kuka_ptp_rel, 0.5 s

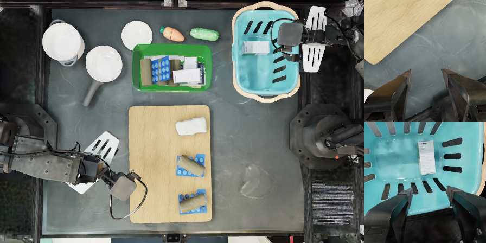R joints -66 -22 40 14 54 -71, 252 -307 153, 21 30 -93, 98 -4 21, 48. L joints -11 -10 28 0 72 24, -53 182 152, -2 -2 -100, -82 57 1, 44. Camera 16 -9 868, 4 -2 -100, 0 -100 2

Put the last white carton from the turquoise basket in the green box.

R: PTP_REL {A1 3.29, A2 10.04, A3 4.35, A4 2.17, A5 -14.98, A6 -0.90}
R: GRIP(55.6)
L: GRIP(42.8)
